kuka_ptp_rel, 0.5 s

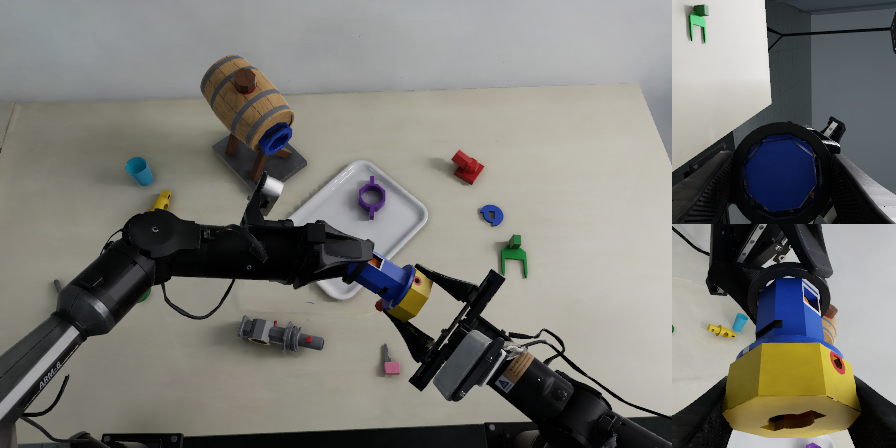R joints 50 44 -13 7 -20 -35, 186 -97 282, 68 73 -8, 67 -57 48, 62. L joints -28 82 -58 -79 55 15, 222 -24 315, 7 -93 -35, -8 -36 93, 59. Camera 2 -4 857, 44 -1 -90, -3 -100 0

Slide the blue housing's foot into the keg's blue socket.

R: PTP_REL {A1 0.10, A2 0.00, A3 0.00, A4 0.00, A5 0.00, A6 0.00}
R: GRIP(49.5)
L: PTP_REL {A1 -2.22, A2 0.32, A3 0.45, A4 -1.05, A5 -2.19, A6 0.51}
L: GRIP(46.0)
